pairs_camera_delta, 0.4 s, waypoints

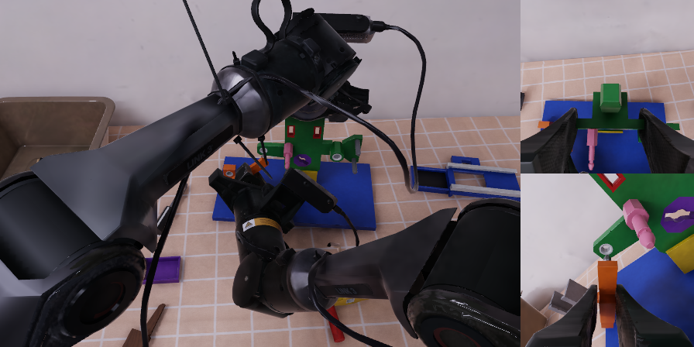R -17 2 657, -13 -54 83, 73 52 45, 14. L 63 -92 599, 8 5 100, 100 5 -8, 56. Camera 543, -3 -68 -73

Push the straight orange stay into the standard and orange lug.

R: position x=+0 y=-4 z=+1 rotation rx=-0.5 ry=-0.4 rz=+0.6 grip=-14 | L: position x=+0 y=+0 z=+0 grip=-11
